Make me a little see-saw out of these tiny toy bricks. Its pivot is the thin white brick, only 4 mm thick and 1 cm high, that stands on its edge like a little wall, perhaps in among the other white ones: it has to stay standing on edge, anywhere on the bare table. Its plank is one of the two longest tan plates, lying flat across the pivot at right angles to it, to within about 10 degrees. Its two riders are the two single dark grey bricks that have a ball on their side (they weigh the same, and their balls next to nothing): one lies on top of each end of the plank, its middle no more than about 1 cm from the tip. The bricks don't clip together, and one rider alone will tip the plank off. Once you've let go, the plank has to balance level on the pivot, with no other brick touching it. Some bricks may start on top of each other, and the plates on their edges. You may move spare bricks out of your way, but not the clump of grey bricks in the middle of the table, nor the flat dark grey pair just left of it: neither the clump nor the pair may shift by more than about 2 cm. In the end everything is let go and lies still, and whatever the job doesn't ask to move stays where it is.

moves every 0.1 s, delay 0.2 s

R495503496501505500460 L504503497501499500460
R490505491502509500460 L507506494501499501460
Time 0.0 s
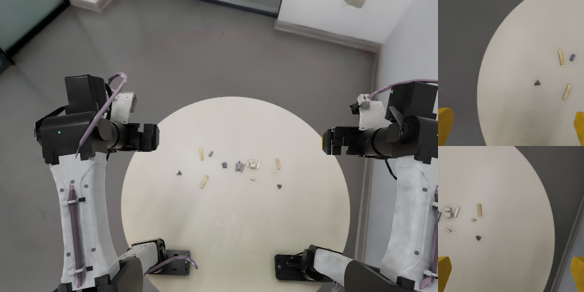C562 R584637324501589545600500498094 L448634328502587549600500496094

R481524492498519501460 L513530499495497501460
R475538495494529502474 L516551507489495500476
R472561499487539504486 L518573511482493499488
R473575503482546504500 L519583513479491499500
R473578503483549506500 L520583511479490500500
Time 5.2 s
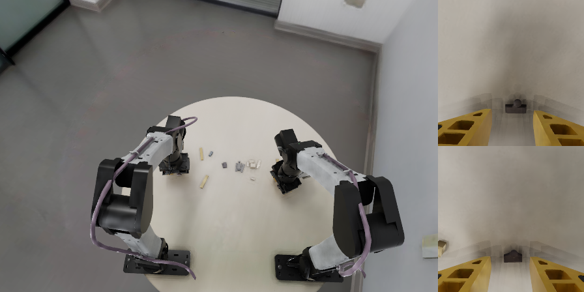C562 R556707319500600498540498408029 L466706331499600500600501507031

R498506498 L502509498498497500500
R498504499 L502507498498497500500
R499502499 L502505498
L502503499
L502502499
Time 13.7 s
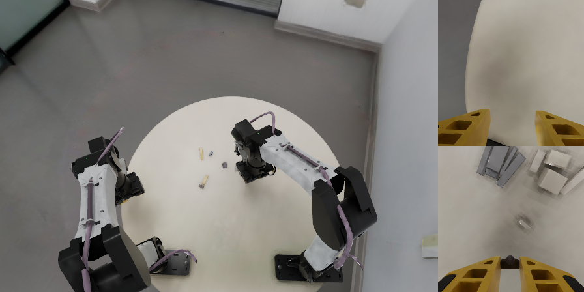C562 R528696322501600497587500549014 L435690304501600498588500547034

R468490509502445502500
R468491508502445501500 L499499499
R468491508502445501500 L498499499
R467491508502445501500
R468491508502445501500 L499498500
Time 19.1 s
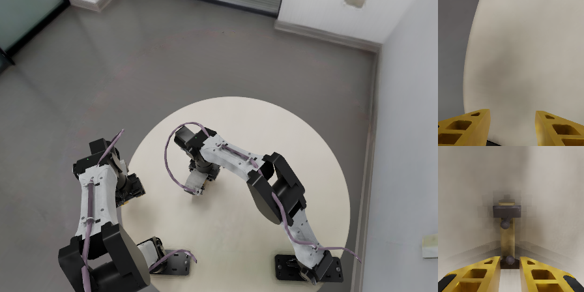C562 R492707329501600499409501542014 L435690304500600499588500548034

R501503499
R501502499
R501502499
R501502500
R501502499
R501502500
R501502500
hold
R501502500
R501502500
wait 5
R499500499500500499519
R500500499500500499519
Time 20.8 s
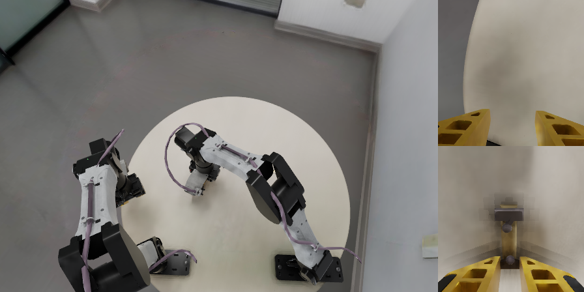C562 R492708329501600498409502541014 L435690304500600499588500548034

R499500500500500500511
R499498501
R499498501
R500498501
R492473508504501505500
R484449514508501510500
R495444517508511509490
R509444517506521508490
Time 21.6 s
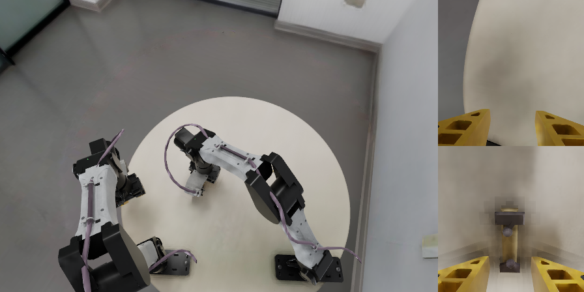C562 R492708329502600498409502541032 L435690304500600499588500548034

R533453508503535504495
R548461504501545502500
R557470503500552502500
R556475505502555504500
R554479506503557504500
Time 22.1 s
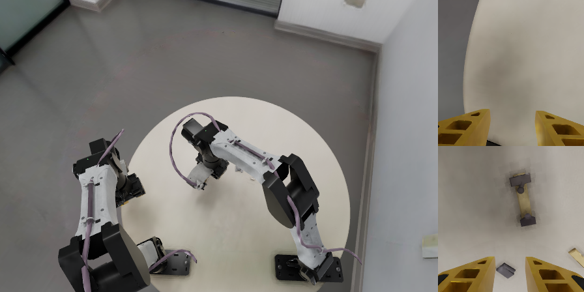C562 R501697329501600499424501565022 L435690304500600499588500548034

R553480506504557504500
R553483506504557504500
R553486505504557504500
R544493505504552504500
R535498505504547504500
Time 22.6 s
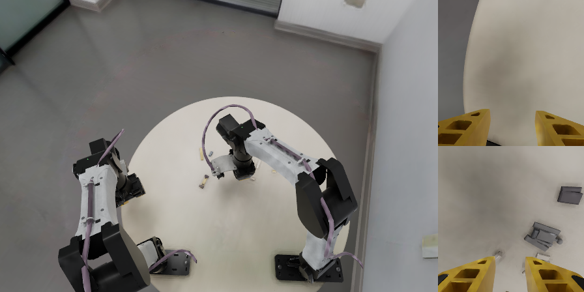C562 R524695328502600498481502598022 L435690304500600499588500548034

R520508502502538503500
R509514500501532501500
R501513498500521501500
R499513497499513500500
R500510498498508500500
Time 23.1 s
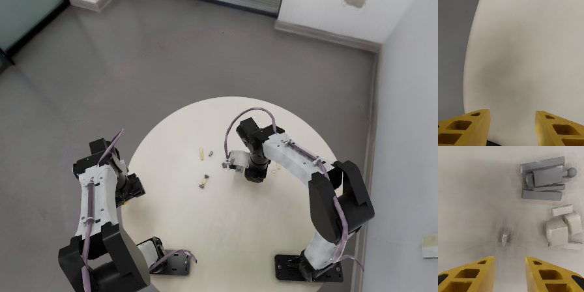C562 R534701327501600499528500596022 L435690304500600499588500548034

R500506499499505500500
R499501501501504501500
R499499501501503501500
R499498500501503501500
R499498501501503501500
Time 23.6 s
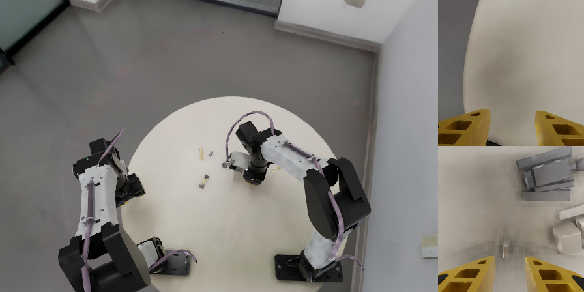C562 R535705326502600497535502594022 L435690304500600499588500548034

R499497501501503501500
R499497501501503501500
R499497501501503501500
R499497501
R499497501
R499497501
R499497501
R499497501
R499497501
R499497501
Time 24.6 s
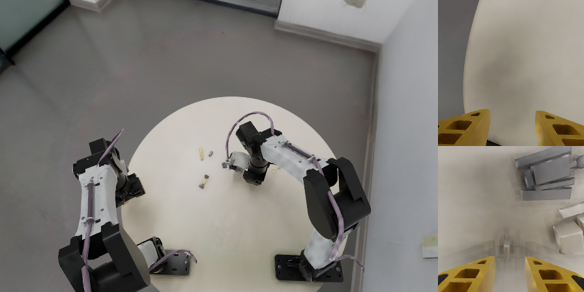C562 R535705326502600497537502593022 L435690304500600499588500548034

R499497501
R499497501
R499497501
R499497501
R499498501
R499498501
R499498501
R499498501
R499498501
R499498501
R499498501
R498501500500501501500
R498504499500502501500
R498505498
R499507495499503500500
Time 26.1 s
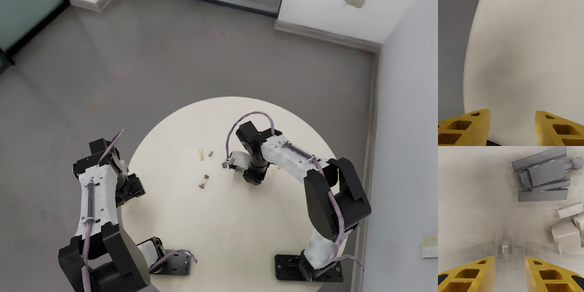C562 R534705327501600498538501593022 L435690304500600499588500548034

R498509494499504500500
R499509494498503499500
R500508495498502499500
R500507496
R501507495
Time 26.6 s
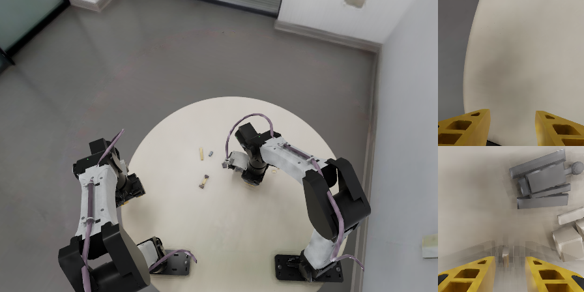C562 R534706327501600500541500591022 L435690304500600499588500548034

R501507495
R501506495
R501506496
R501506496
R501506496
R501506496
R501506496
R501505496
R501505496
R500505497
R500505497
R500505497
R501505497
R501505497
R501505497
R501505497
R501505497
R500505497
R500504498
R500504498
